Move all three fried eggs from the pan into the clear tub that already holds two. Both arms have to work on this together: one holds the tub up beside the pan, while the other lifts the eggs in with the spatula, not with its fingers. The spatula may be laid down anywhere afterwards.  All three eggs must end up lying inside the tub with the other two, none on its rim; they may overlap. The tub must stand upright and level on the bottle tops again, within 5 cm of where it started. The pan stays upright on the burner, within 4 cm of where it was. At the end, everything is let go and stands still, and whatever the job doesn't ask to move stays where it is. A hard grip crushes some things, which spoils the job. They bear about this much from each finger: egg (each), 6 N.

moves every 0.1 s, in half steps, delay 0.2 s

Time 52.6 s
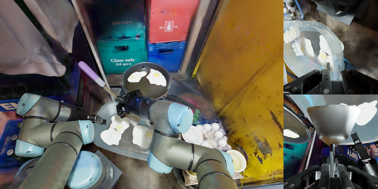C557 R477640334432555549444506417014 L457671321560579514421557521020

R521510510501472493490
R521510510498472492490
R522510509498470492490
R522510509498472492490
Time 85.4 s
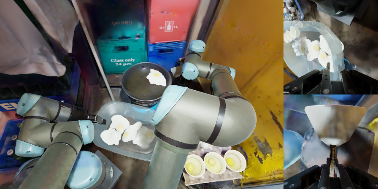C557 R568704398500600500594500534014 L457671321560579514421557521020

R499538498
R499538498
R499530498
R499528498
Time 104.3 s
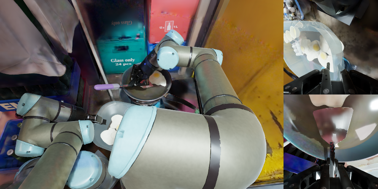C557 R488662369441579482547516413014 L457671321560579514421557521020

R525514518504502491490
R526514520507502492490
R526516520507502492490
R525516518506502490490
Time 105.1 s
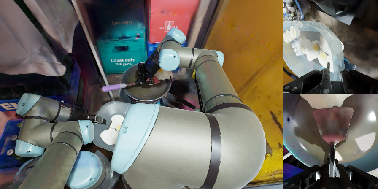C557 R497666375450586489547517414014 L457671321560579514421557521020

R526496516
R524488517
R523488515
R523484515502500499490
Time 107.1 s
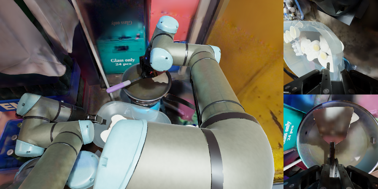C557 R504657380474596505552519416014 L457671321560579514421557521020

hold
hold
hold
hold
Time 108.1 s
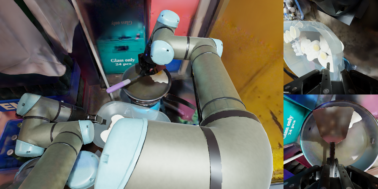C557 R503653380471596500560518422014 L457671321560579514421557521020

R496480505488464508490
R494482505489464510490
R496482505489464510490
R494482505488462511490
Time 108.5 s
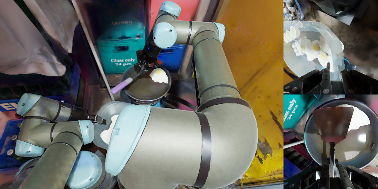C557 R502649381467594486576517437014 L457671321560579514421557521020

R493480504488462511490
R493482504488462508490
R495486503490470507490
R497490504492476506490
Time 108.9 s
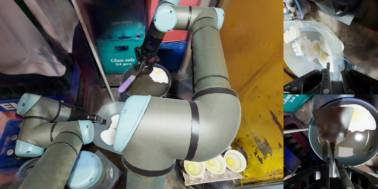C557 R501645381467590471587518455014 L457671321560579514421557521020

R498496501496488505490
R498502501498494501490
R500504500
hold
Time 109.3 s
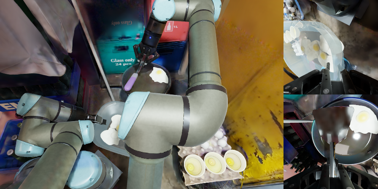C557 R500643382468587463592520466014 L457671321560579514421557521020

hold
R500504500
hold
hold
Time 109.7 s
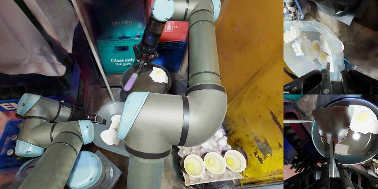C557 R500643382468587463592520467014 L457671321560579514421557521020

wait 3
R508502489498496501490
R514502479494490501490
R521502471492488502490
R518498477494490501490
R518502475494490501490
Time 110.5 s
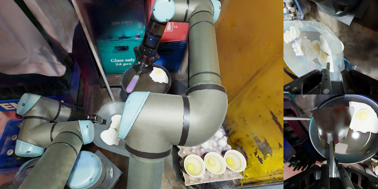C557 R501644380469586460593519469014 L457671321560579514421557521020

R518498475496488500490
R519498472494488501490
R519498472494488501490
R519498472494488501490
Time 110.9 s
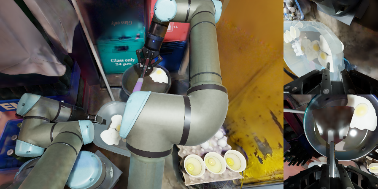C557 R505644375472584454595518475014 L457671321560579514421557521020

R520500474494488501490
R515498481496492500490
R514496479496492500490
R516498478494490501490
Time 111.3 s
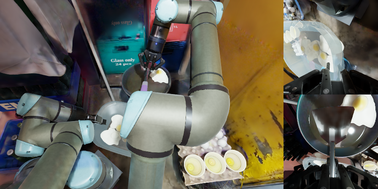C557 R508645370475582449597518481014 L457671321560579514421557521020

R519498472492488502490
R520498474494488501490
R521502471493488499490
R521498471493488499490
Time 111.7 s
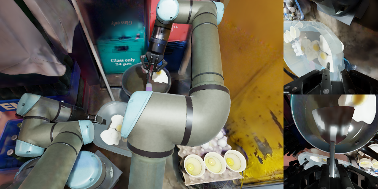C557 R511645366478579443598518488014 L457671321560579514421557521020

R514496479496492500490
R515498481496492502490
R516498478494492501490
R520498474494488501490
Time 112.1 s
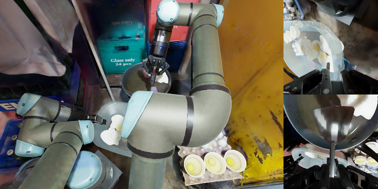C557 R514645362482577439598517493014 L457671321560579514421557521020

R519498472494488501490
R521500471494488501490
R521498471493488499490
R514498479496492500490
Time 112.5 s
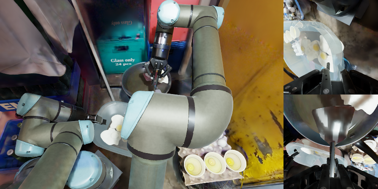C557 R517646357486574435598518499014 L457671321560579514421557521020

R516502483494492501490
R517506485491492500490
R524510481488490499490
R524514481488490499490
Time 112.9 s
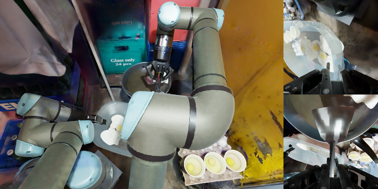C557 R520646353489572431598518504014 L457671321560579514421557521020

R524514481489490501490
R516510487493492499490
R512514496493496499490
R511520503492500497490
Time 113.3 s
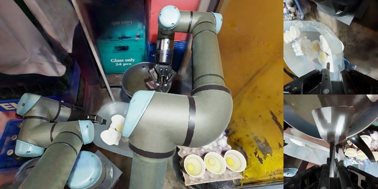C557 R525648350494567426598518508014 L457671321560579514421557521020

R514528509490500498490
R514528511492500497490
R508518507
R504518503
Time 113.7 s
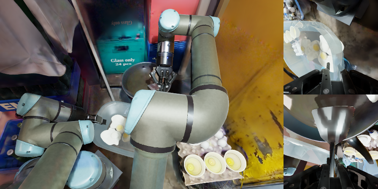C557 R527652351496563422598518509014 L457671321560579514421557521020

R503518501
R503524501
R503524501
R499520503505500502490
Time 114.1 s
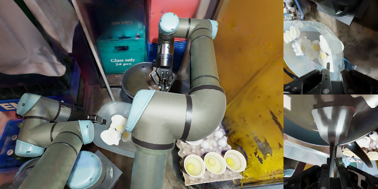C557 R527656351496562421598517508014 L457671321560579514421557521020

R499516503508502503490
R498510505513502503490
R496506506513502503490
R492506511513504503490
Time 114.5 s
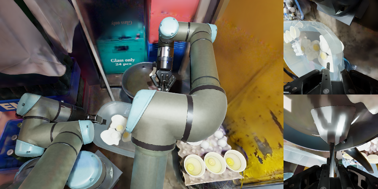C557 R527660352495564423598518508014 L457671321560579514421557521020

R490506512511506503490
R488506515508510503490
R485504514507510501490
R485500514504512500490
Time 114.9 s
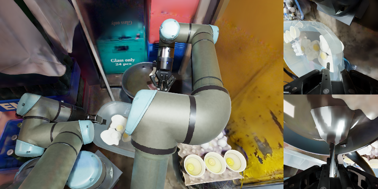C557 R526662354492569428598519507014 L457671321560579514421557521020

R484502513504512500490
R483500511505516502490
R481506507507518501490
R488500504504514500490
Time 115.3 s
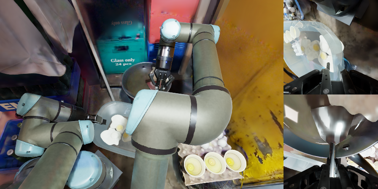C557 R523662356486571431598519500014 L457671321560579514421557521020

R488500504504512500490
R488500504504512500490
R487504505505514502490
R487500505504514500490
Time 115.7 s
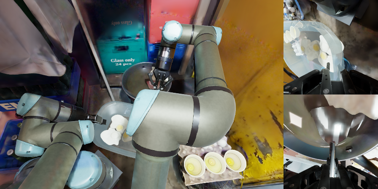C557 R520663357480573434598520492014 L457671321560579514421557521020

R489500505504512500490
R489498505504512498490
R491498505504510500490
R493496504502508499490
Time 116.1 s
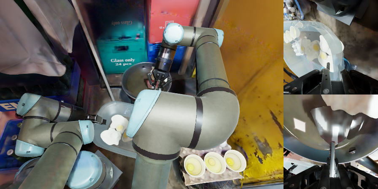C557 R518664358475574438597520485014 L457671321560579514421557521020

R495496503503506501490
R496496505502506499490
R493500504503508501490
R493498504502508499490
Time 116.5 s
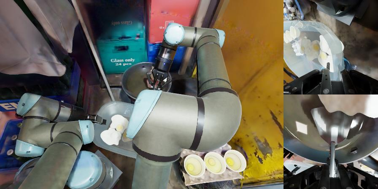C557 R517664358472575440596520480014 L457671321560579514421557521020

R493498504502508499490
R495498503502506499490
R495496503
R496496502501504502490
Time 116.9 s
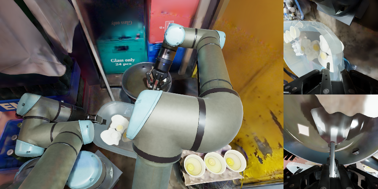C557 R516665359470576442595520476014 L457671321560579514421557521020

R496496505503506501490
R496498505502508499490
R495498503502506499490
R495496503502506499490
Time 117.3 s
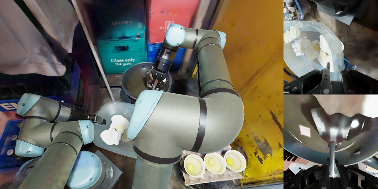C557 R515665359467576443594521473014 L457671321560579514421557521020

R495496503
R496496505502506499490
R496498502
hold
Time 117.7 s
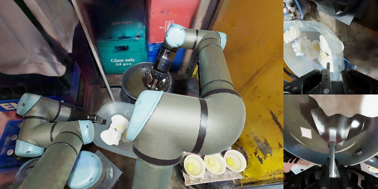C557 R514665360466576445593520470014 L457671321560579514421557521020

hold
R501496502
R501496502
hold
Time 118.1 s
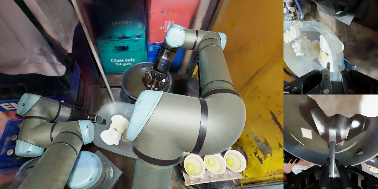C557 R513665360465576446593520469014 L457671321560579514421557521020

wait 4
R494498505499508503490
R487498509498516505490
R482498514496522506490
R481498512496520506490
R482500514498520505490
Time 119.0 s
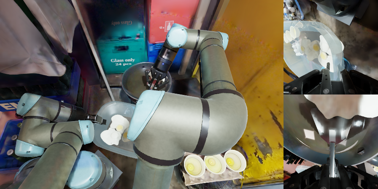C557 R512664361460576448590522463014 L457671321560579514421557521020

R483502515498520505490
R484502517499522503490
R485502519498522501490
R487504518500522500490
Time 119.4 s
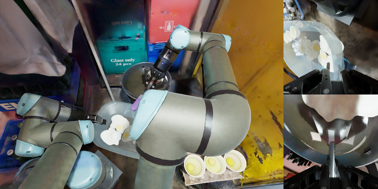C557 R509664364451574453584524451014 L457671321560579514421557521020

R488504520500522500490
R489502522500522500490
R490502523500522500490
R491500522500522500490
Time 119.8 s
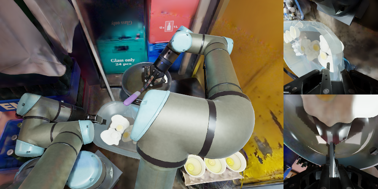C557 R506664368444574461575524439014 L457671321560579514421557521020

R493500522500522500490
R495498521500520500490
R497498520502518499490
R498498519501516497490
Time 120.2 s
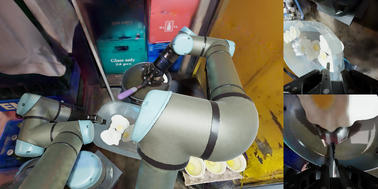C557 R505664373440574469566525429014 L457671321560579514421557521020

R499498521501516497490
R500496522501516497490
R502496521504516498490
R504492521503514496490
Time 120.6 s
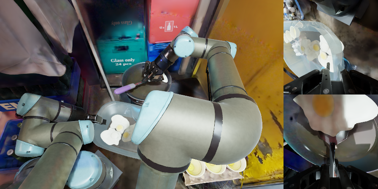C557 R505663376438575476560524423014 L457671321560579514421557521020

R506490520504514495490
R505498513507508492490
R503508505511504490490
R500516500510500488490
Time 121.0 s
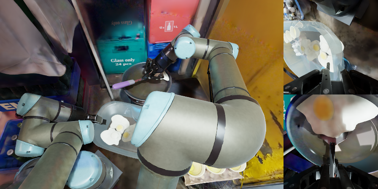C557 R506662380438577483553525419014 L457671321560579514421557521020

R497516499509500486490
R496510497511500486490
R495504496512500485490
R495490494514500484490
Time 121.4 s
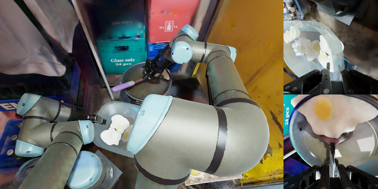C557 R506664381444582489554526420014 L457671321560579514421557521020

R493482495515500481490
R493474495509500486490
R493472495504500494490
R495470494
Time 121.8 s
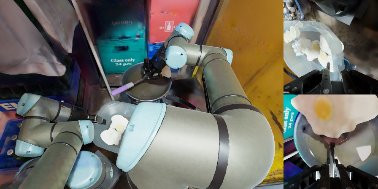C557 R505662380453588497557527422014 L457671321560579514421557521020

R493468495502498499490
R493472495
R496484497
R499496498
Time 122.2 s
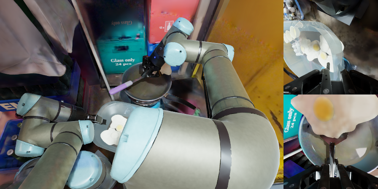C557 R504656379455589498557527423014 L457671321560579514421557521020

hold
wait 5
R500500487500494500490
R503498476498486501490
R506496468498482501490
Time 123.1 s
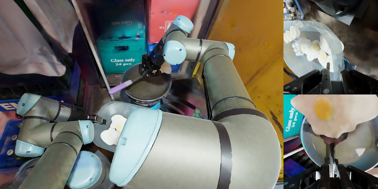C557 R504655379455589498558527423014 L457671321560579514421557521020

R509492470498482501490
R509492470500484500490
R510492468498482501490
R510492468498482501490
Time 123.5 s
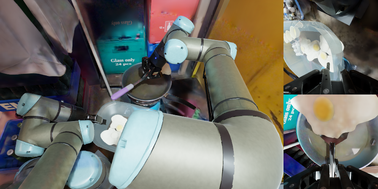C557 R505655374455589492566527430014 L457671321560579514421557521020

R508492471498484501490
R508492471499484503490
R508492471499482503490
R509494466499480503490
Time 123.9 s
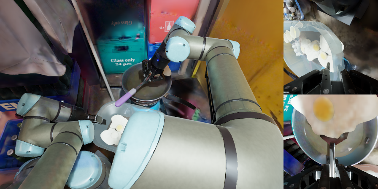C557 R506654368456589486573527437014 L457671321560579514421557521020

R509492469498482501490
R508490471500484500490
R508492471498484501490
R509492470498482501490
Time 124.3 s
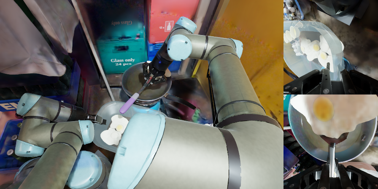C557 R507653363457588480580527446014 L457671321560579514421557521020

R508494467498482501490
R509492469498482501490
R508492471498484501490
R508494471498484501490
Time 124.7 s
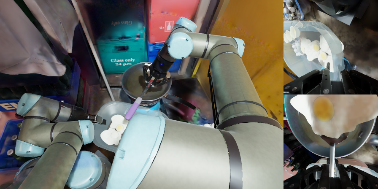C557 R509652357459587474585527455014 L457671321560579514421557521020

R508494471500482500490
R508492467498482501490
R508492467498480501490
R508492471498484501490
